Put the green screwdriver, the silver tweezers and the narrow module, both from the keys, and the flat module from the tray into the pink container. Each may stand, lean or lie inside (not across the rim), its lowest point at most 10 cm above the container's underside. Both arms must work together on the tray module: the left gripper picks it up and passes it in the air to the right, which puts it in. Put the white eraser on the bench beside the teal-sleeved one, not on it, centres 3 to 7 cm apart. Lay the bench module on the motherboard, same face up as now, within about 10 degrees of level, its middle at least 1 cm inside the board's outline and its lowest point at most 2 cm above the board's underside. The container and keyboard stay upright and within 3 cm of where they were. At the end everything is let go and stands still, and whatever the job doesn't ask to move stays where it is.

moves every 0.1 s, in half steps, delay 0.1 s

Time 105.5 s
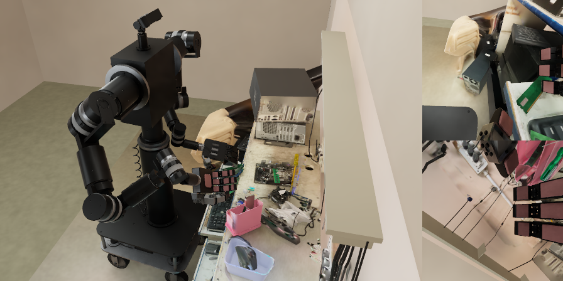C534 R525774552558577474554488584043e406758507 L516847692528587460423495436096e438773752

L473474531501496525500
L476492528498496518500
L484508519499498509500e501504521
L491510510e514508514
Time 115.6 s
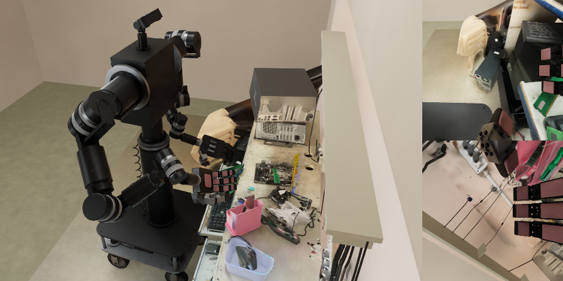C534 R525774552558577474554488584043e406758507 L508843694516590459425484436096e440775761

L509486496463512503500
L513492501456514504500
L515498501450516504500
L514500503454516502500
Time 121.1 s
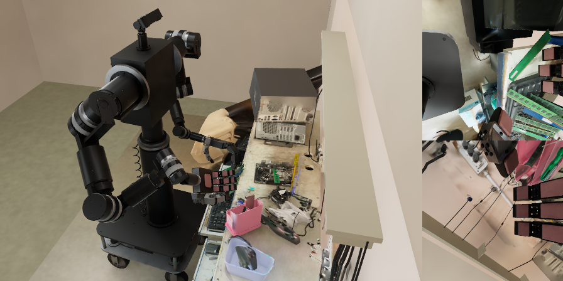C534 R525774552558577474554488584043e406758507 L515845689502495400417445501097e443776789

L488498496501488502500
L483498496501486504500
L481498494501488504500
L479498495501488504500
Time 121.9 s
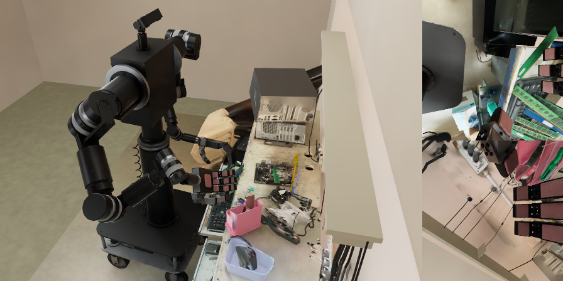C534 R525774552558577474554488584043e406758507 L508844687516497401420442488097e433773783

L494500500
hold
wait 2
L504496499
L508490499
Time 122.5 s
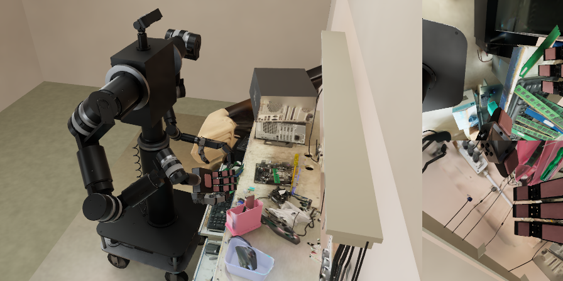C534 R525774552558577474554488584043e406758507 L507844687517497401420441488097e432773783

L520486507500502500500
L529484515499506498500
L538492522499508496500
L542502527501510497500
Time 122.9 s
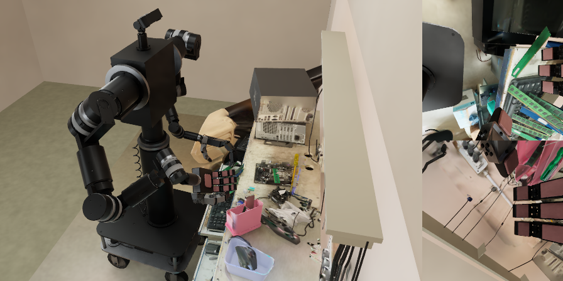C534 R525774552558577474554488584043e406758507 L512841689514497401420441491097e434773786

L530510518501508497500
L519514510
L506516504
L497514503
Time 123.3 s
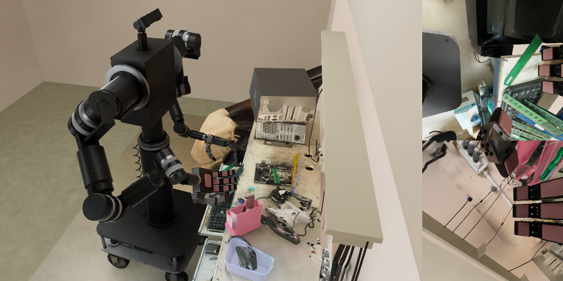C534 R525774552558577474554488584043e406758507 L517844692509496400419442494097e440775790

L490508502
L486502503
L482500504
L482502504501498502500
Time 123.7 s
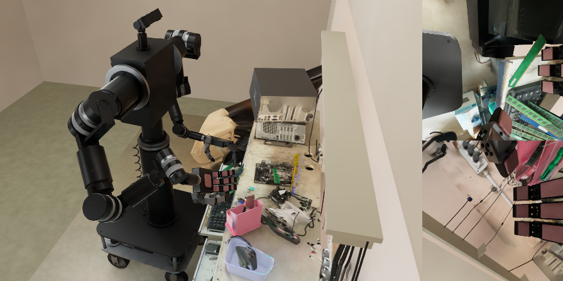C534 R525774552558577474554488584043e406758507 L516845693509497400418442494097e440775790

L482502503501494502500
L481500501500492500500
L478502500500494500500
L479502501501494502500
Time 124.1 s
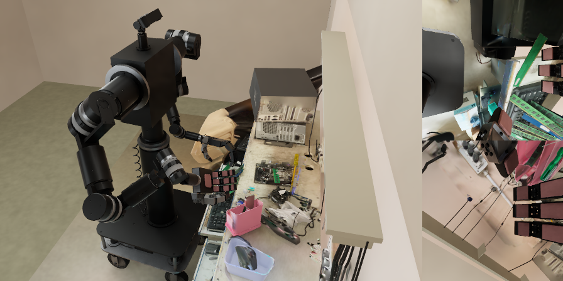C534 R525774552558577474554488584043e406758507 L512845694513497401419442491097e436774789

L481500501501494502500
L481498501501496502500
L485500501
L490500502501496502500
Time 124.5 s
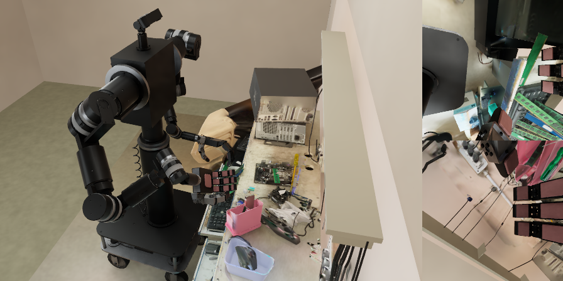C534 R525774552558577474554488584043e406758507 L507845694516498401420441488097e432773787

L496500501
hold
hold
hold
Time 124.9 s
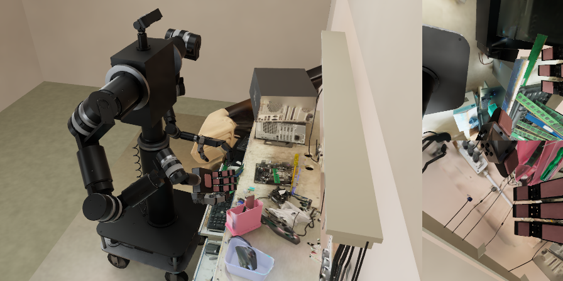C534 R525774552558577474554488584043e406758507 L506845694518498402421441487097e431772787

L502496499
L506492498
L508480499501500497500
L511470500
L517478511512508487490
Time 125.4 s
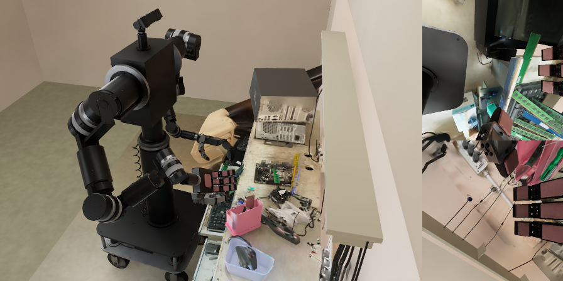C534 R525774552558577474554488584043e406758507 L508842693518498402420442487097e431772788

L524488519523514476490
L533506524532518467487
L538518528538520458486
L540522528540522457488
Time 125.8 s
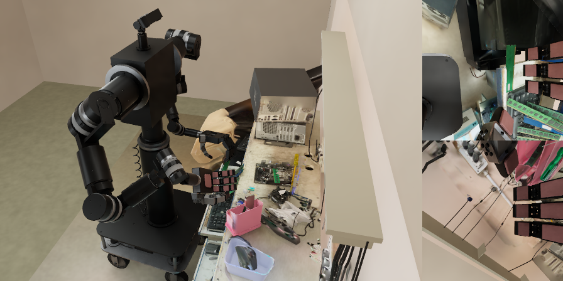C534 R525774552558577474554488584043e406758507 L514841698508516402408463487072e435772793

L540522528542522459486
L540522528540522457490
L538522528540522457488
L538520528540522459500
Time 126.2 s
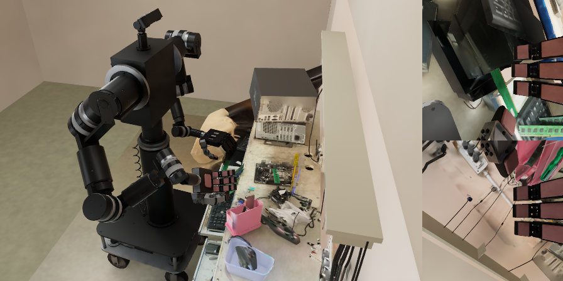C534 R525774552558577474554488584043e406758507 L522846704502545411400499497045e446775796

L538520526537520463500
L529516519526514471500
L517508511516510481500
L508504505510504492500e499500496
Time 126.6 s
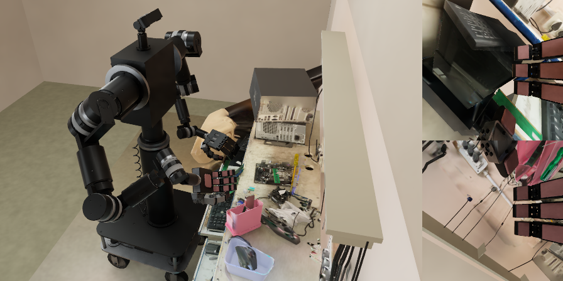C534 R525774552558577474554488584043e406758507 L529850709505564424404523513046e454776798

Le492500495
hold
hold
hold
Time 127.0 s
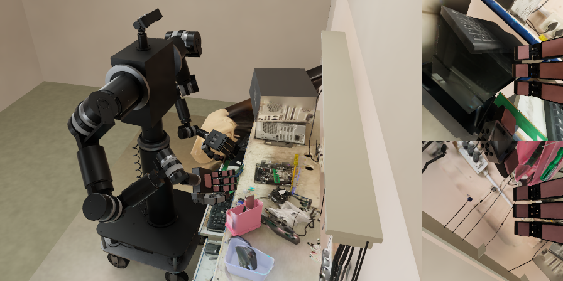C534 R525774552558577474554488584043e406758507 L530850709506566425404524515046e454776798

L502506499500500500505
L504514499500500500505
L506518498
L506522498
L503518497
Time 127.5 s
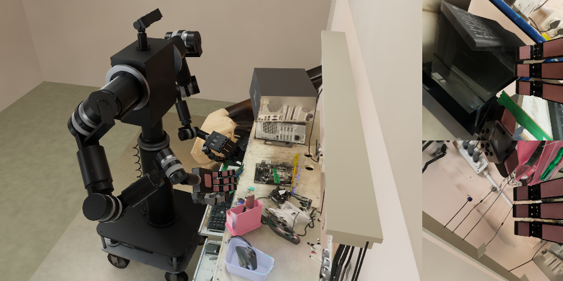C534 R525774552558577474554488584043e406758507 L531854710506566425404524514050e455777795

L501514497
L502510499
L502504499e494502483
L502500499500502500492e493502486
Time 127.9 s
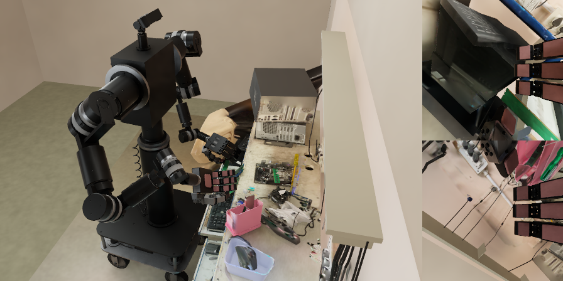C534 R525774552558577474554488584043e406758507 L531856709505566425404524515050e456778791

L504500499500500500492
L504500499500500500496
L502500499500500500495
hold
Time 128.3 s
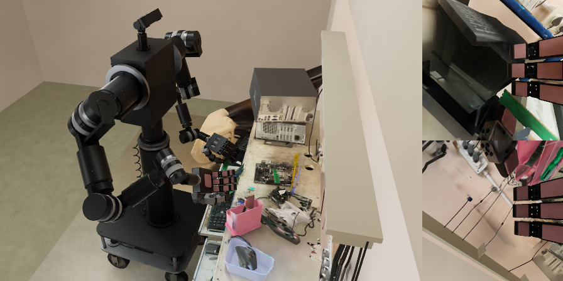C534 R525774552558577474554488584043e406758507 L531856709505566425404524515036e455778789

hold
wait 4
L500500500500500500509
L500500500500500500509
hold
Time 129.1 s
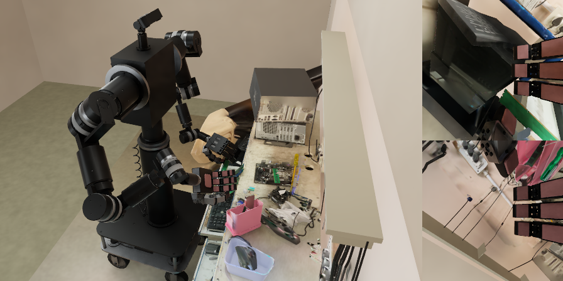C534 R525774552558577474554488584043e406758507 L532856709505566425404524515044e455778789

L500502500
L498504501
L498506501
L500504500500500500493
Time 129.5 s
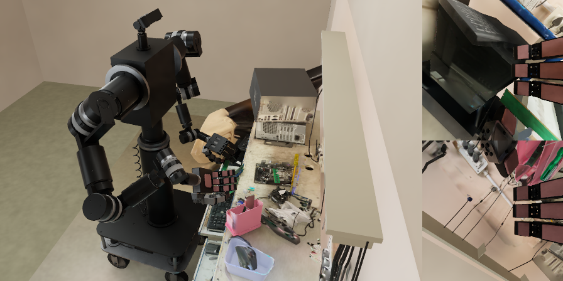C534 R525774552558577474554488584043e406758507 L531857709505566425404524515044e456778789

L501502497500500500493
hold
hold
hold
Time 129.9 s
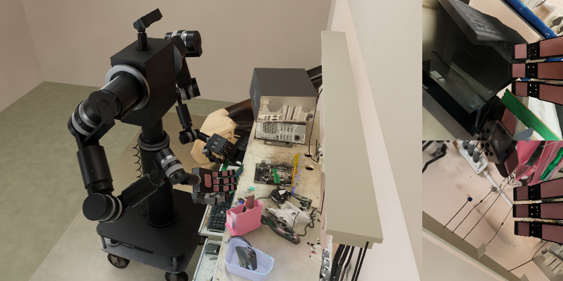C534 R525774552558577474554488584043e406758507 L532857709505566425404524515037e456778788

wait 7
L503500501500500500490
L503500501500500500490
hold
hold
L500498500
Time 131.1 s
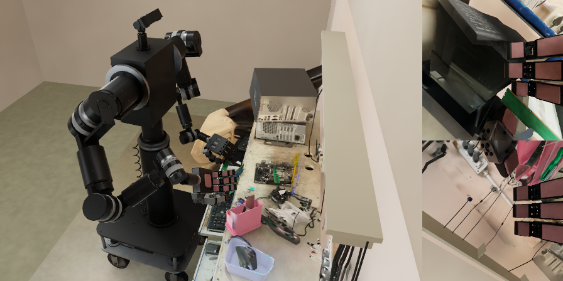C534 R525774552558577474554488584043e406758507 L532857709505566425404524515026e456778788

L500494500
L501484502
L500476504
L496462508
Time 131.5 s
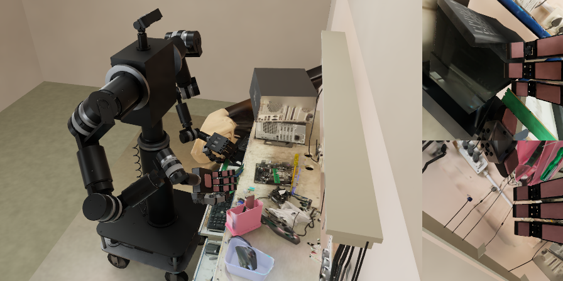C534 R525774552558577474554488584043e406758507 L532855709505566425404524515026e455777791

L493450509
L493458509
L495470508e502488540
L497486503e510494526
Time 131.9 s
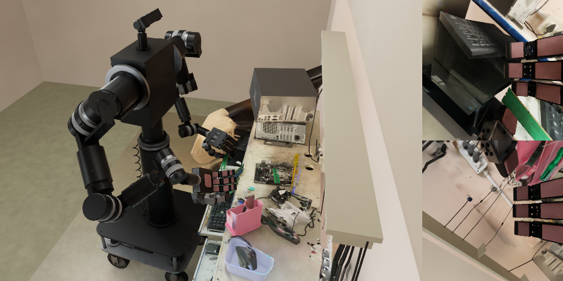C534 R525774552558577474554488584043e406758507 L531846710505566425404524515026e451775800

hold
hold
hold
R500498504507502502500 L500490489498500501500
R500498511514504503500 L500482478496500501500
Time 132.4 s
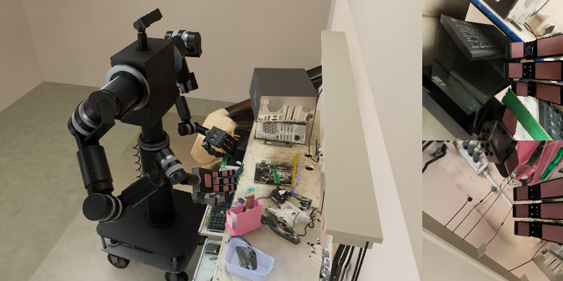C534 R525774552558578475554487583043e406758508 L530845710505566425404524515026e452774803

R502496523527508509500 L503466456493498503500
R502492533539512513500 L503450435491496504500
R503490542548516514508 L504438419489496506500
R504492545554518518508 L504430409486498507500e499508468
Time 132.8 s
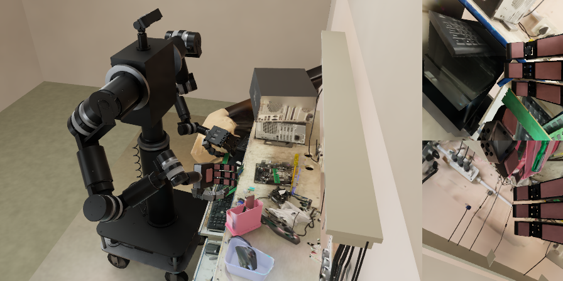C534 R525773557550586491562472573046e406761511 L531836699505562422403522512026e450775799

R505492547554516518500 L505426406485496506500e500510461
R505490547554516518500 L505428404488496507500
R503490548556516518500 L505428404486496507500
R503490548556518518500 L505426406486496507500
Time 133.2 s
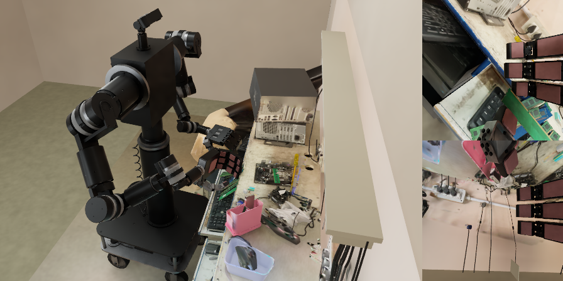C534 R526771566538590519574457551051e405765518 L532823681504556417402519508026e449776791

R502492546554518518500e481522541 L504428407486496507500
R503490548554516518500e479522542 L505428406485496506500
R503492548554516518500 L505426404486498507500
R503492548556518518500 L505426404486496507500
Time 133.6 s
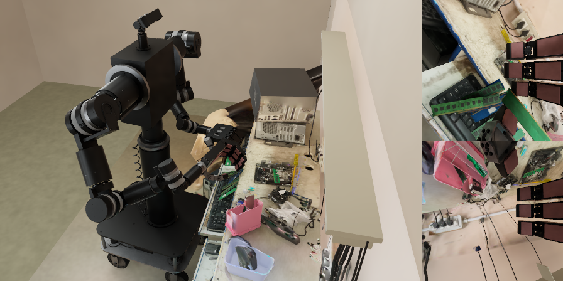C534 R527768578531577556587454516051e400771530 L533805658504546411401513503026e445777771

R501492549556518519500 L505426406488496507500
R501492549554518518500 L503428405488496507500
R503492548554516518500 L504434415487496505500
R504490550556516518500 L504442426488498507500e510484434
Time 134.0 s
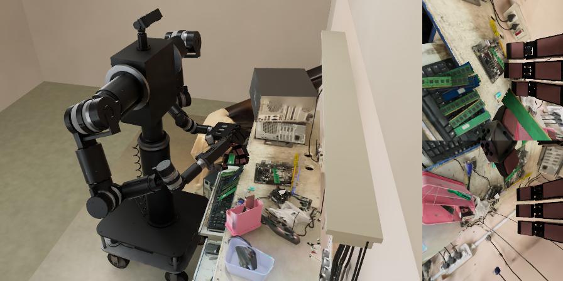C534 R528766588531552580593467485051e395776546 L534790637504537407400509499026e443774752

R502492544549516516500 L503460450493498505500e512490457
R500494540544514514500e478504560 L501474468494500502500
R502494527529510510500e486502537 L500488483
R498498518517504506500 L500496496
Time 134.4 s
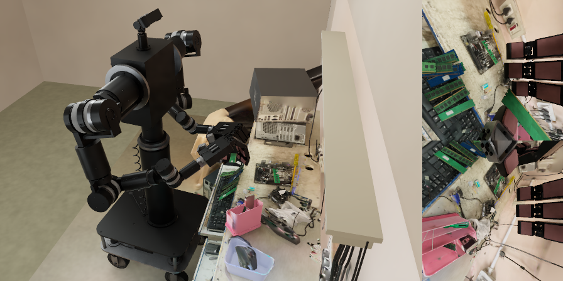C534 R529765597536525590593487466051e391778561 L535782627504533406400506497026e444772743

R501498508507502502500
hold
hold
hold
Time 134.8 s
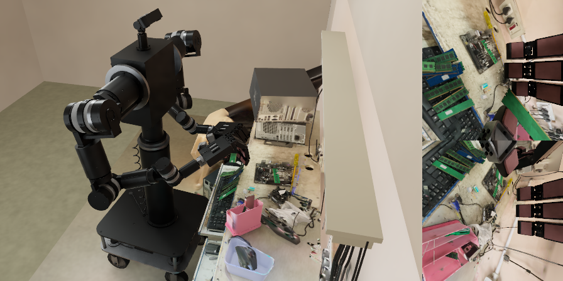C534 R529764598537521590593490464051e390778564 L535782627504532406400506497026e444772743

hold
R501508508497500499500
R504516516494502496500
R506526521492504495500
R506534528492504495500
R503528520
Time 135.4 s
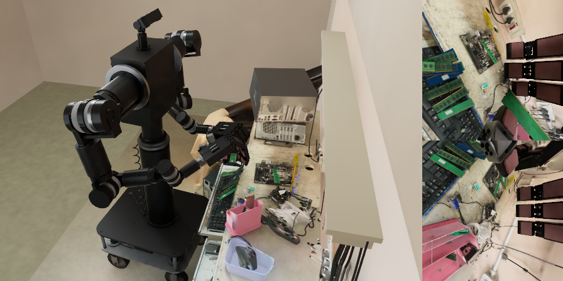C534 R530769602540525588591484463051e390778569 L535782627504532406400506497026e444772743

R501522508
R503516503
R503512501
R504506499499500498493
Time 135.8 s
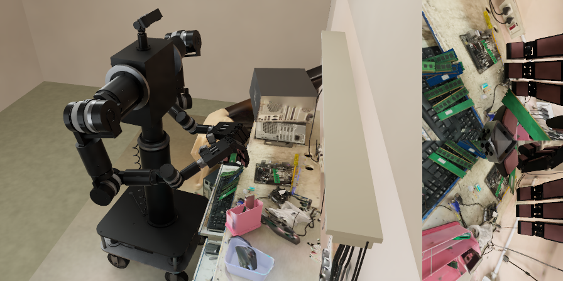C534 R531773604541525588591484463051e390778572 L535782627504532406400506497026e444772743

R504500500499500498493
R504498500500500500494
R506500498500500500493
hold
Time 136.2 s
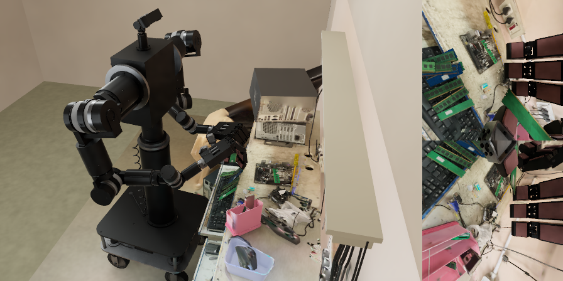C534 R531774604541525588591483463037e391778573 L535782627504532406400506497026e444772743

hold
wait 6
R500498500500500500490
R501498502500500500490
hold
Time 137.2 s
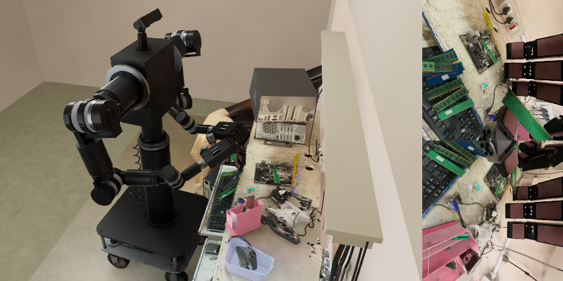C534 R532774604541525588591483463027e391778573 L535782627504532406400506497026e444772743

hold
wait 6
L498500501500500500505
L498500501500500500505
L498500501500500500511
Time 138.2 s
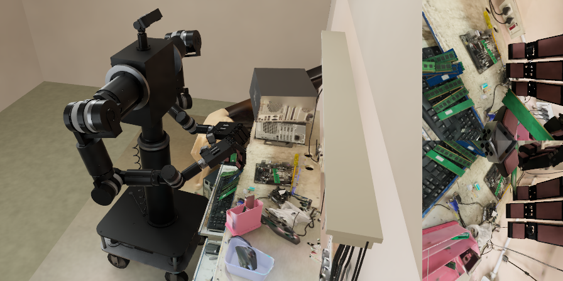C534 R532774604541525588591483463027e391778573 L535782627504532405400506497030e444772743

L498500501500500500512
L496500501500500500512
L496500501500500500510
L498504507
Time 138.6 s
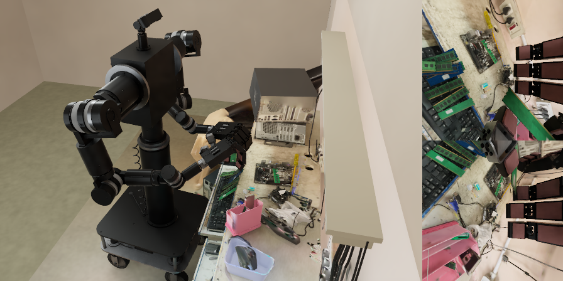C534 R532774604541525588591483463027e391778573 L534782627504532405400505497050e444772743

L499506515e510510522
L500514530e511514536
L499518543
L496520568
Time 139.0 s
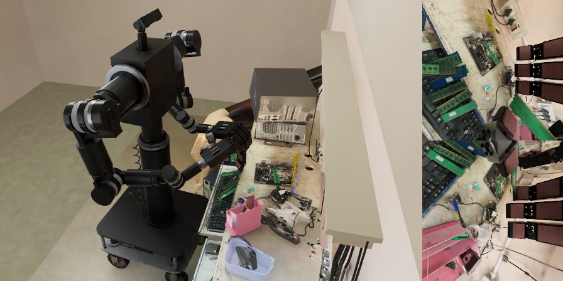C534 R532774604541525588591483463027e391778573 L534784632504532405400506497050e445774749

L490522587
L487524597
L484522600
L488518575
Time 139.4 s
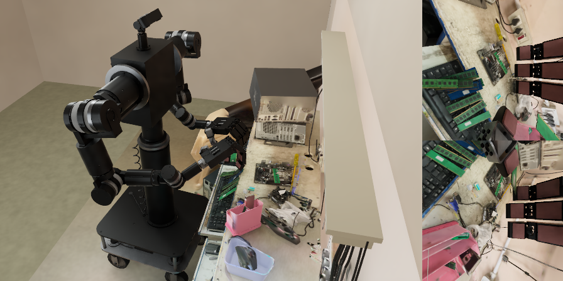C534 R532774604541525588591483463027e391778573 L532788651504532405400505497050e442776765

L492512548
L496506523
L498502505e506502511
hold
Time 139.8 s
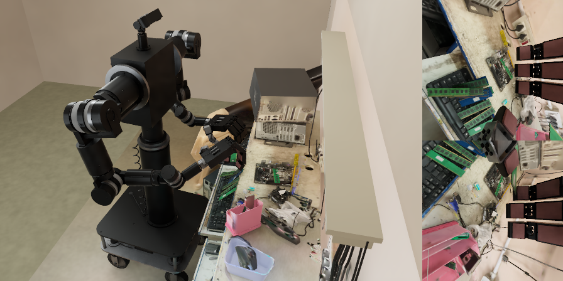C534 R532774604541525588591483463027e391778573 L531790660504532405400506497050e441776775

hold
hold
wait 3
R499498492494498500500
R501498485487496499500
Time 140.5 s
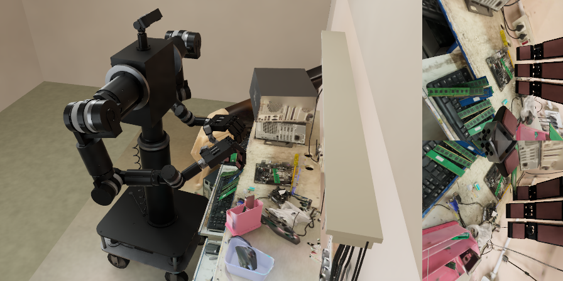C534 R532773604540526588591483463027e391778571 L531790660504532405400506497050e441776776

R501494468473490497500
R498492456463486497500
R500490442450486493500
R500486436446482493500
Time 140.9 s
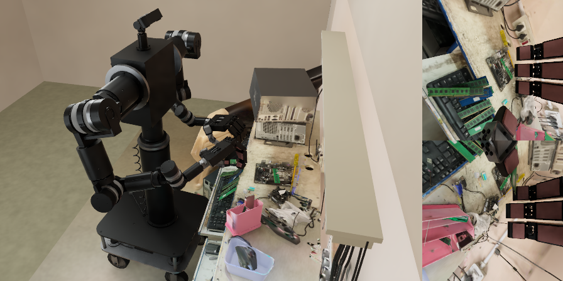C534 R531772596534545583593474476027e395777556 L531790660504532405400506497050e441776776

R500486432446482493500
R502486431444482493500
R502486431444482493500e543460398
R502484431446482493500
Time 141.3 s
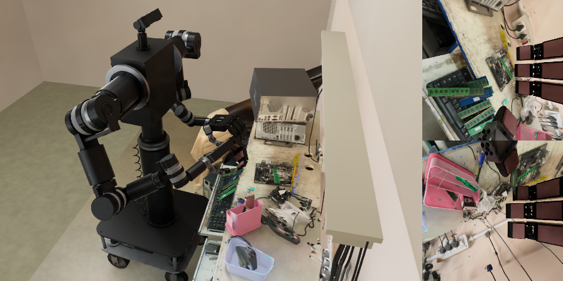C534 R531770583526575561594465504027e403772534 L531790660504532405400506497050e441776776

R501484434447482494500
R501484434446482493500
R501488435449484494500
R501490440451486495500
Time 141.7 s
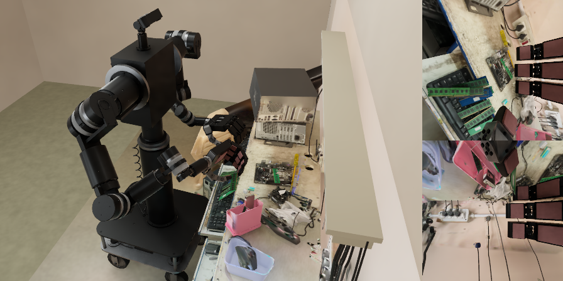C534 R531767568523593529589468532027e412762517 L531790660504532405400506497050e441776776

R500502455464488494500
R503516467475492496500
R501528480487496500500
R498530490e488498492
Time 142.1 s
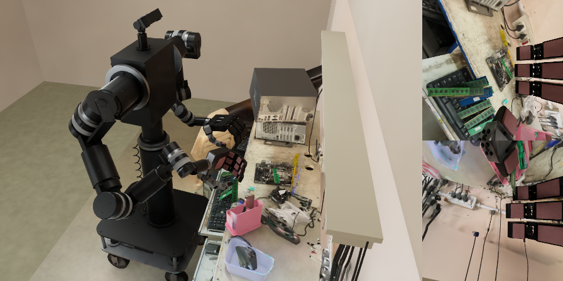C534 R531769559525597507585475546027e415757510 L531790660504532405400506497050e441776776

R498524494e489500493
R499516496
R500508500
hold
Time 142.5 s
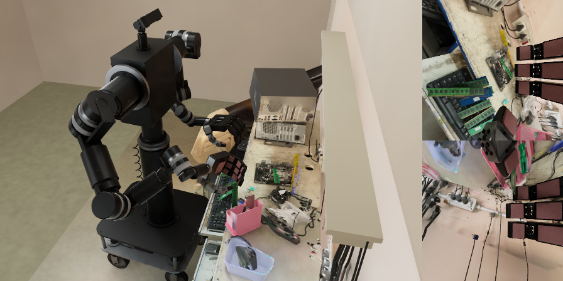C534 R531773558525597507585475546027e414757509 L531790660504532405400506497050e441776776

hold
hold
R500506500
R498512501
R498522501501500502500
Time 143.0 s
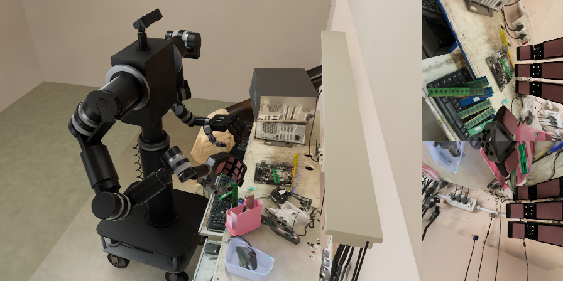C534 R531774558524597507585475546027e413757510 L531790660504532405400506497050e441776776

R498532501
R496536501501500504500
R496540501
R499540503
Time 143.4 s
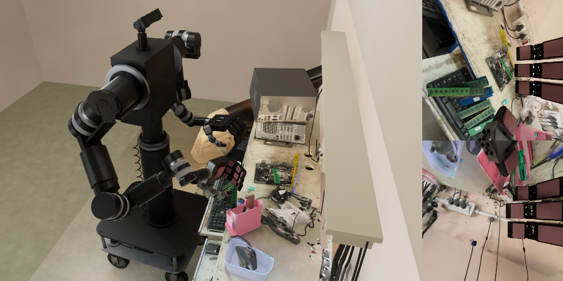C534 R531781558523597507585477546027e412759511 L531790660504532405400506497050e441776776

R498542501
R498540501
R498538501
R498534501
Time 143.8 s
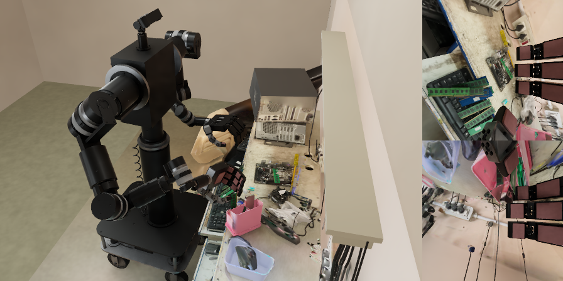C534 R530790558523597507585477546027e410761513 L531790660504532405400506497050e441776776

R498528501
R498524501498500501500
R498520501
R499514503
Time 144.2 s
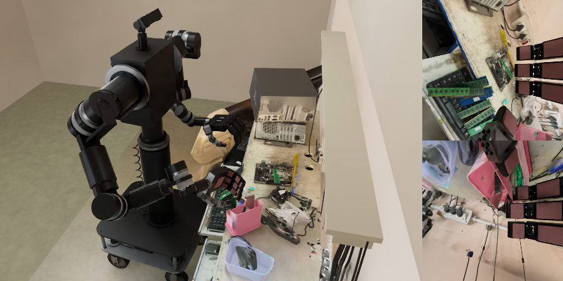C534 R530795558523597506586477546027e408762514 L531790660504532405400506497050e441776776

R500510500
R500506500
hold
hold
